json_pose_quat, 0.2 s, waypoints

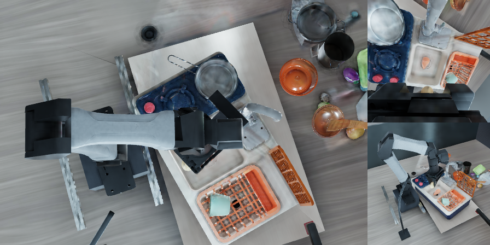R 165 -86 178, 13 -8 -99, 42 -90 13, 29. Camera 126 -181 1525, 4 13 -99, 95 -30 0
{"arm": {"position": [0.165, -0.086, 0.178], "rotation": [0.055, 0.973, 0.218, 0.054], "gripper": 0.029}}

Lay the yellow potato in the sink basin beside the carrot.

{"arm": {"position": [0.177, -0.094, 0.151], "rotation": [0.055, 0.965, 0.247, 0.065], "gripper": 0.026}}
